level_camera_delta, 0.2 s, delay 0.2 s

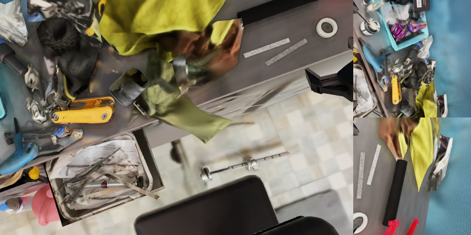R 312 772 260, -47 57 67, 81 -2 58, 107. L -375 649 -110, 1 58 81, 100 2 -3, 107. Camera 899, 0 99 16, 100 0 0

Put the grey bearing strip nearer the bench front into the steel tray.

R499509506498483492449
